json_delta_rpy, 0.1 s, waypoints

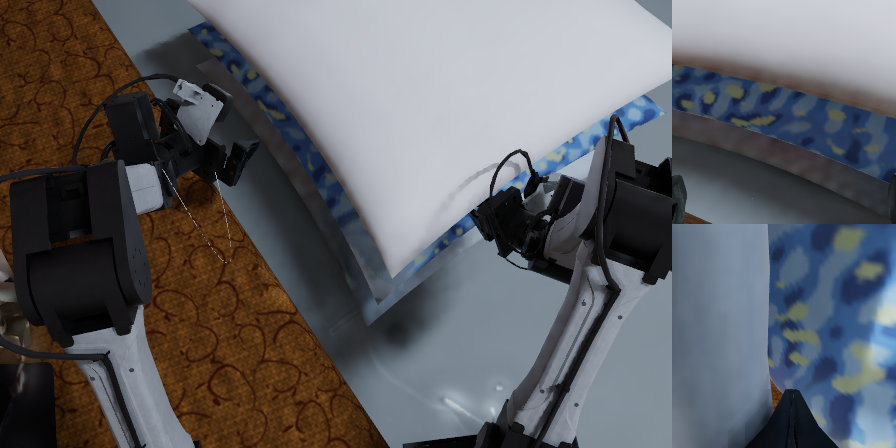R 388 -247 307, 66 47 -58, -49 -32 -81, 0. L 516 125 409, 60 -55 -59, -67 -74 2, 97. Camera 57 -4 1264, 32 -2 -95, -11 -99 -2

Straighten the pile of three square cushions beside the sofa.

{"right": {"position": {"x": -43.8, "y": -24.6, "z": -0.8}, "rotation": {"roll": -0.2, "pitch": -0.2, "yaw": 0.0}}, "left": {"position": {"x": 1.0, "y": -0.6, "z": 0.2}, "rotation": {"roll": 0.4, "pitch": -0.8, "yaw": 0.2}, "grip": 1.00}}
